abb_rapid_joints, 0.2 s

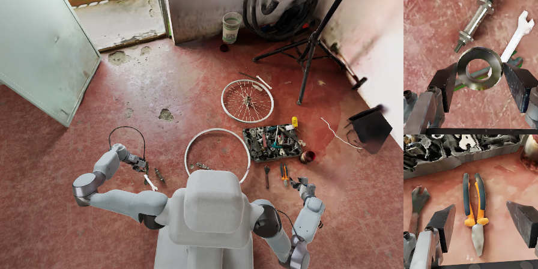R joints -96 58 66 77 18 -17 -40, 292 -618 153, 68 0 -73, 0 -100 0, 58. L joints 21 -14 52 -74 -4 -26 53, 298 459 147, -9 -34 -94, -97 26 0, 49. Camera -21 31 1557, 40 2 -92, 6 -100 0
T_ROB_R: MoveAbsJ [-95.7,57.6,66.0,76.8,18.0,-16.5,-40.0], vmax, fine, tool0;
T_ROB_R: g_MoveTo 58.0;
T_ROB_L: MoveAbsJ [20.6,-14.5,52.4,-73.5,-3.8,-25.9,52.8], vmax, fine, tool0;
T_ROB_L: g_MoveTo 49.2;

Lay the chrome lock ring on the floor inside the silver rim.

T_ROB_R: g_MoveTo 58.1;
T_ROB_L: MoveAbsJ [20.5,-14.5,52.3,-73.7,-3.6,-25.8,53.0], vmax, fine, tool0;
T_ROB_L: g_MoveTo 5.6;
